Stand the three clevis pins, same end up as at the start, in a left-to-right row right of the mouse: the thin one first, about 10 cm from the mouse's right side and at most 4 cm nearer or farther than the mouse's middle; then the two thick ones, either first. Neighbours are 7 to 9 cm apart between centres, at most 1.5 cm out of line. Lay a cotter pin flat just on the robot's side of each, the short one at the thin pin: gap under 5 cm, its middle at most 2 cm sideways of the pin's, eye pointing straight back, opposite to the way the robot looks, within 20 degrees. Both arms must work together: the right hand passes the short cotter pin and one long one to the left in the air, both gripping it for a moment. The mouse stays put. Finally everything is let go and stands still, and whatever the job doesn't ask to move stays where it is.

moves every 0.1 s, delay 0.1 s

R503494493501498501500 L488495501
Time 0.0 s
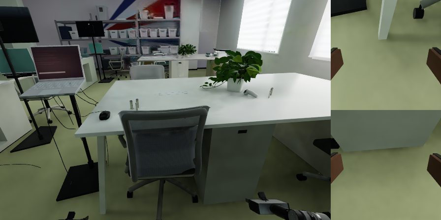C524 R617705397501568573600500498074e622665257 L381713384500567575600500500074e373667243 E500524

R507488486502495502500 L476491501499501499500
R515477475503492502500 L457482500499502498500
R521467467505491503500 L443475499499503498500
R523466467505492502500 L444473496498504500500
R523466468505492501500 L447471493498505500500
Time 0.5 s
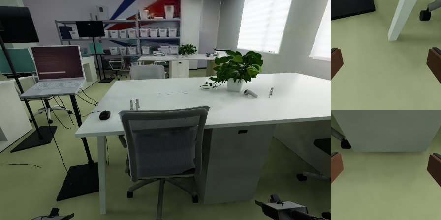C524 R623692385489563577599504511074e636663245 L361705383505568573600497497074e351660244 E500524

R524463468506493500500 L448467489499506500500
R526462467506493500500 L448463486498507501500
R525460466506493499500 L451459484497509502500
R524459465506494498500 L455456482498509503500
R521460465505494498500 L462456481498509504500
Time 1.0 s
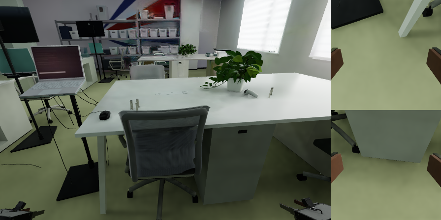C524 R635670368477553581597503525074e658652226 L335684376514571569598497483074e314636241 E500524

R520460465504493498500 L468455480497511505500
R518460466504493498500 L474453480496512505500
R516462467503494497500 L479454481496511505500
R514462466502493497500 L484449480495513507500
R513458464501492497500 L488442478494516508500
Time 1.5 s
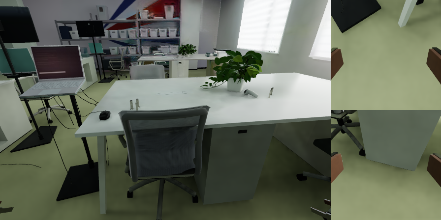C524 R645647349468548582593497538075e674634207 L320659365522577559592503462074e295605237 E500525

R511458464499493496500 L496440480494517509500
R509458464497493495500 L503438482494518510500
R508455464495492495500 L512437484493520511500
R507454467493492495500 L518439486493521512500
R506452472490494495500 L526442488492523513500
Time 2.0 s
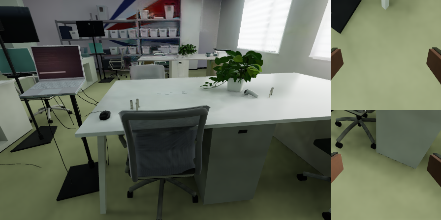C524 R650623329460555573585493552075e684614199 L322627353524589539571511431074e289581245 E500525

R505449477487495494500 L533445491491524513500
R502448487486496493500 L538450492491524513500
R499448497486498492500 L540456494492524513500
R493449508487499492500 L547462497492525513500
R487450517488501493500 L552466499493526513500e545424541
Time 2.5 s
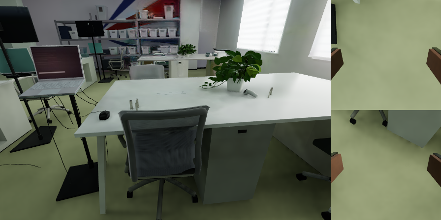C524 R650596321464576553581498558075e701585216 L343600348514598514529509405074e296535263 E500525

R480454524489502493500 L555471500493528512500e550440542
R474457530491501493500 L560475502493529511500
R469464531493501495500 L560480503495528509500
R464468532494502495500 L562483504496529508500
R462475530495501496500 L560486505497528507500
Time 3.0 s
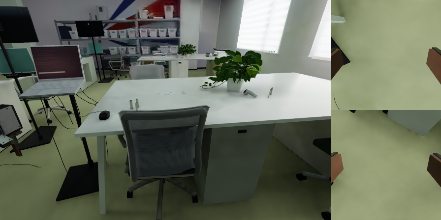C524 R637573335474588540583499556075e703546248 L374585348497600500474499403074e324503284 E500525

R461479528497500497500 L558489505498526505500
R458482528497501497500e471453541 L560490504499527504500e544491528
R454485529497500497500e465455542 L563491505500529503500e545495527
R450487528497500497500 L566491506501530502500
R449491525497500498500 L564490506502530501500
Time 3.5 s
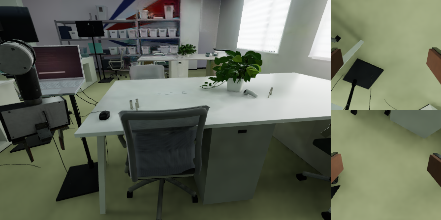C524 R614562352480592534584498554075e688520273 L408579351488599502428493431074e351495299 E500524

R446494523 L565488506503530500500
R447496522498499499500 L564488507504529500500
R449499519 L561486508506528499500
R448501516499499499500 L558483508507528498500e529504511
R446502514498498500500 L558478509508528498500e526504509
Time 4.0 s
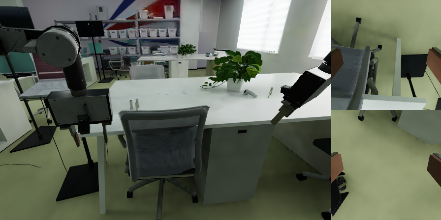C524 R586560364481593531583499555075e667508293 L442571355494598516402497481074e372494306 E500524

R444504513 L560475510510528498500
R458504510 L544480508508521498500
R471503507499499500500 L529485506505515499500
R485502503 L515492503503507499500
R496501500 L503499500
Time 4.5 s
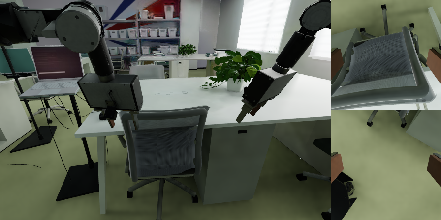C524 R564561369480594528582500557075e649504305 L466561360506595530402500520074e383495309 E500524

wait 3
B505501500
B510502500
B515502501
B518503501
B520503501
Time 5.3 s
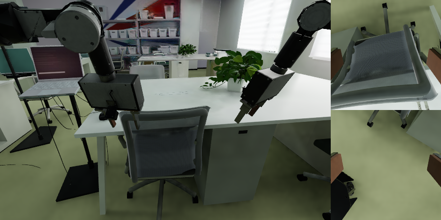C525 R567562369479594528581500559075e654505308 L470562357506595530402500518074e388495304 E500524

B520503501
B520504501
B520504501
B520504501
B520504501
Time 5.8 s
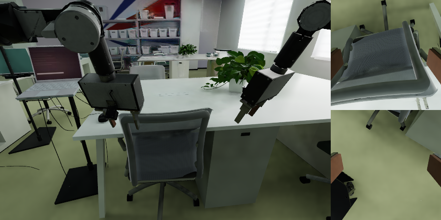C525 R568566366480594528582500557075e654509302 L471566356506595530402500520074e388499305 E500524

B520503502
B520503502
B520503502
B520504501
B520504501
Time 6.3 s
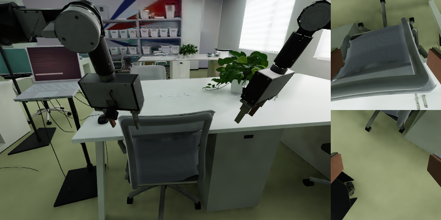C525 R565565370480594528582500558075e651509307 L467565359506595530402500519074e385499307 E500524

B520504501
B520504502
B520503502
B520503502
B520503501
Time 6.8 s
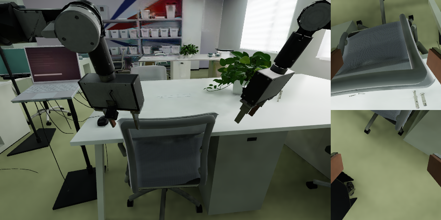C524 R569564368480594528581500558075e655507305 L472564357506595530402500519074e390497305 E500524

B520504501
B520504501
B520504502
B520504502
B520504502
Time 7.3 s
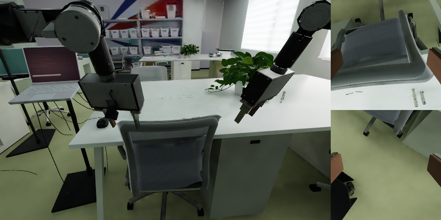C525 R566565369480594528581500558075e652508307 L469565358506595530402500519074e387498306 E500524

B520504501
B520503501
B520503501
B520503501
B520504501
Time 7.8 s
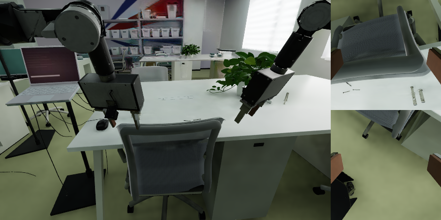C525 R565566373480594528582500558075e651509310 L467566362506595530402500519074e385499311 E500524

B520504502
B520504502
B520504502
B520503502
B520503501
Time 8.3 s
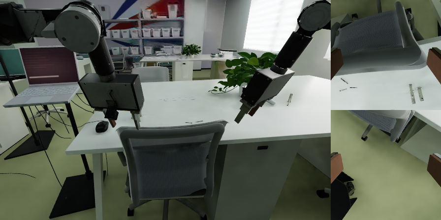C524 R566563368480594528582500557075e652506304 L469563358506595530402500520074e386496307 E500524

B520503501
B520504501
B520504502
B520504502
B520504502
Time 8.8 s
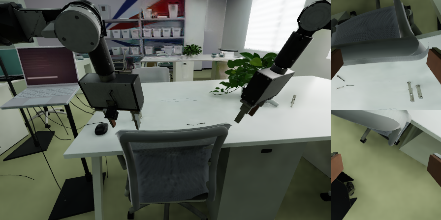C525 R568565367480594528581500558075e654509305 L470565357506595530402500519074e388499305 E500524

B520503501
B520503501
B520503501
B520504501
B520504501
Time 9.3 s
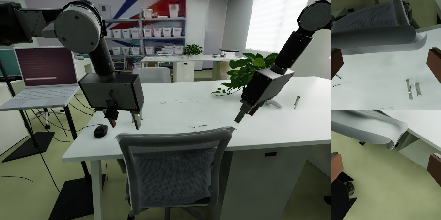C524 R566562367480594528582500558075e652505304 L469562357506595530402500520074e386495305 E500524

B520504502
B520504502
B520504502
B520503501
B520503501
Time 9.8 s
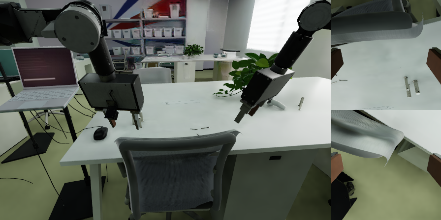C525 R564565369480594528581500558075e651508307 L467565358506595530402500519074e385498305 E500524

B520503502
B520504502
B520504501
B520504501
B520504501
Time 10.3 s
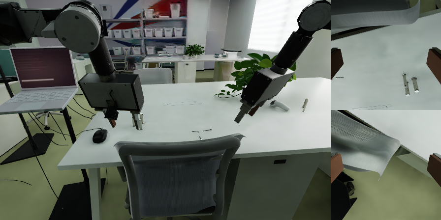C524 R565562369480594528582500558075e651506306 L467562358506595530402500520074e385496307 E500524

B520503502
B520503502
B520503502
B520504502
B520504501
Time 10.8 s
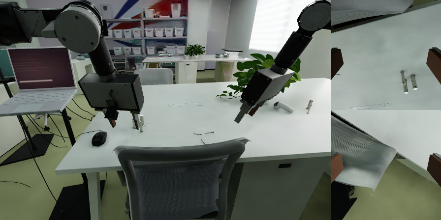C524 R566560373480594528581500558075e652504310 L468560362506595530402500519074e386494310 E500524

B520504501
B520504501
B520503501
B520503502
B520503502
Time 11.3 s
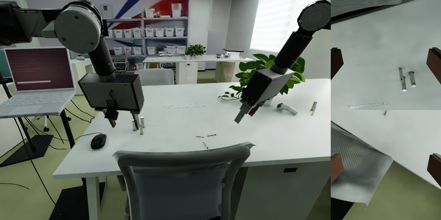C524 R562563369480594528582500558075e648507306 L465563359506595530402500520074e382497307 E500524

B520504501
B520504502
B520504501
B520504501
B520503502
